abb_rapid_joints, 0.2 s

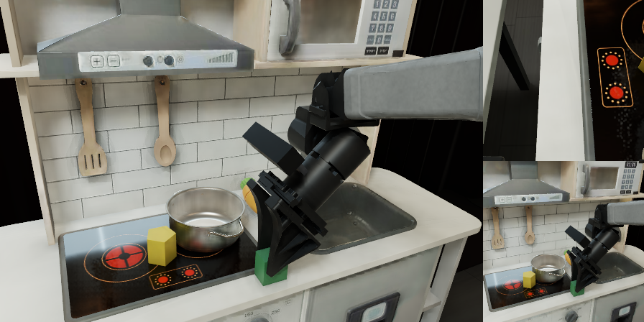R joints -3 105 89 -76 -46 -93, 337 73 86, 0 72 -69, 100 -2 -1, 24. Camera -21 300 421, 82 -40 -41, -42 -90 5
MoveAbsJ [-3.2,105.5,88.5,-76.1,-45.9,-92.9], vmax, fine, tool0;
g_MoveTo 23.8;

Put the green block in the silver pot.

MoveAbsJ [-3.2,105.5,88.5,-76.2,-46.0,-92.9], vmax, fine, tool0;
g_MoveTo 7.9;
